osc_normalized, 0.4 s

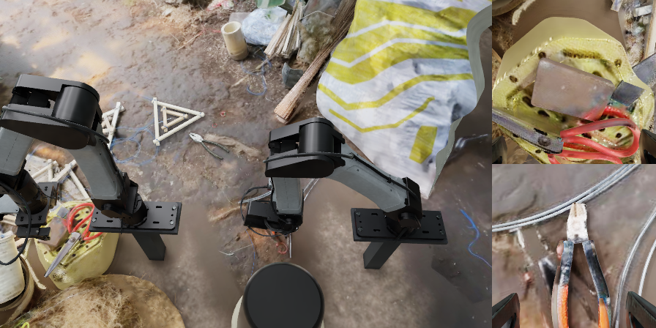R 114 -34 75, 55 8 -83, 10 -99 -3, 72. L -10 530 239, -2 7 -100, 99 14 -1, 90. Camera -398 11 1135, 53 4 -84, 5 -100 -2

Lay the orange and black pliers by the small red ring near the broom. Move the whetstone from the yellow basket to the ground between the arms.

[0.065, 0.015, -0.106, 0.004, -0.068, 0.059, -0.36, -0.025, 0.010, -0.038, -0.005, -0.023, 0.442, -0.70]
